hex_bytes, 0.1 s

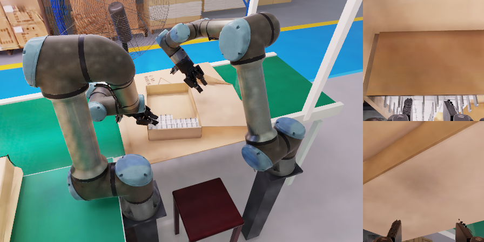R 110 742 1069, 64 71 -30, 43 0 91, 60. L -118 805 892, 82 57 5, -8 3 100, 35. Camera 906, 0 67 74, 100 -1 0

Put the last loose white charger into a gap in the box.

8008008008008008005067C07FD7D2800800800514
